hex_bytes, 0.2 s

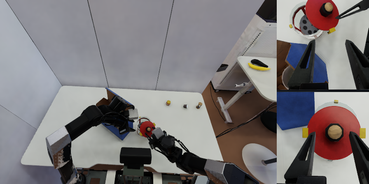R 86 712 277, -51 39 77, 81 -8 58, 51. L -11 639 280, 64 76 11, 15 1 -99, 47. Camera 853, 2 78 62, 100 -3 0

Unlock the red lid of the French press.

8057FA85B80280B8057CF800800800800800800806
